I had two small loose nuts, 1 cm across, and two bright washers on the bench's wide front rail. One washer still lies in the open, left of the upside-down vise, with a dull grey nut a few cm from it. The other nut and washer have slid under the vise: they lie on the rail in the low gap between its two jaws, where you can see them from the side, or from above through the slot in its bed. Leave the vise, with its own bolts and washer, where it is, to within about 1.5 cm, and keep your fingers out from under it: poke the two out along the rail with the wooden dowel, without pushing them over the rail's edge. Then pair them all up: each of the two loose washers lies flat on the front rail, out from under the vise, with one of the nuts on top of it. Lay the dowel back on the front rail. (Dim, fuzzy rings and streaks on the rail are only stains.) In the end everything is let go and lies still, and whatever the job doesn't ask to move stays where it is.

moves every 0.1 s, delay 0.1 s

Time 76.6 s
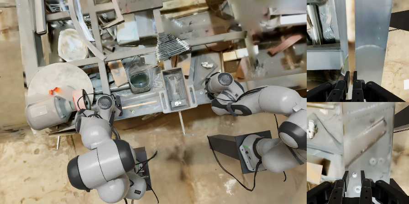C583 R586842308501600500517500401027e633685255 L422841275479598494520499402011e457680221

L504504498
L504504498
L504504498
L504504498
L503503499501500500490
R500501500 L501501499500500500490
L501501499500500500529
L501501499500500500529
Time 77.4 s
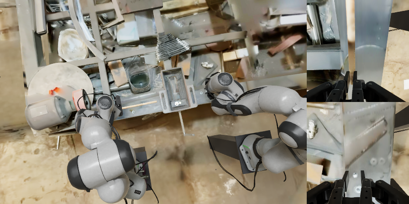C583 R586842309501600500517500401027e633685256 L422841275479598494520499402011e457680221

L501501499500500500528
L501501499500500500519
L501501499500500500510
hold
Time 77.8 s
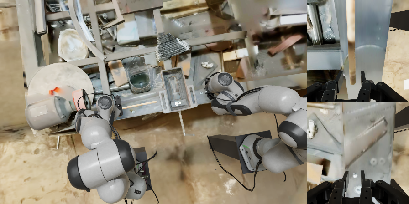C583 R586842309501600500517500401027e633685256 L422841274479598494520498402039e457680221

hold
hold
hold
hold
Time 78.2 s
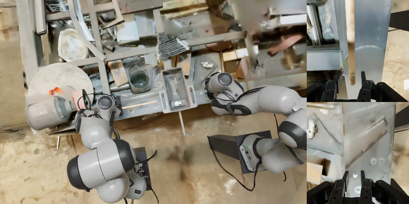C583 R586842309501600500517500401027e633685256 L422841274479598494519498402040e457680221

hold
hold
R500500500500500500474
R501500500500500500474
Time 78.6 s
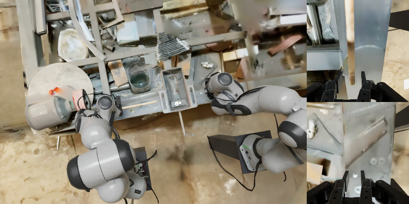C583 R586842309501600500517500401026e633685256 L422841274479598494519498402040e457680221

R500500500500500500475
R501500500500500500485
R500500500500500500492
R500500500500500500492
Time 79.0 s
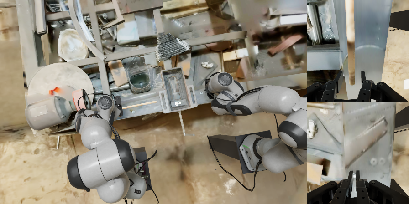C583 R586842309501600500517500401009e633685256 L422841274479598494520498402040e457680220

R500500500500500500492
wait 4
L503485501
L505470501
L505467501
R500493499 L505456500
R499487499 L506451498
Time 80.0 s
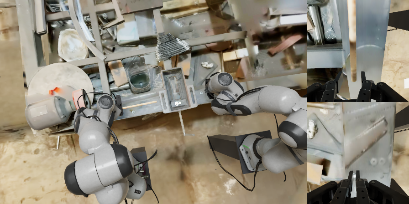C583 R586842309501600500517500401009e633685256 L423837275478597495519499402040e456678215

R499485499 L506456496
R492484496 L507458496
R488485492 L507463495
R485487489 L508468494
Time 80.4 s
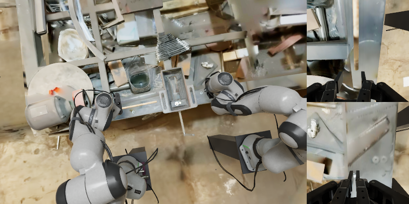C583 R584841310500600502517502402009e633685255 L423825276478597495520500402040e451675202

R485489488 L508472494
R488490488 L508476494
R490493489 L508483494
R493496490 L506489494
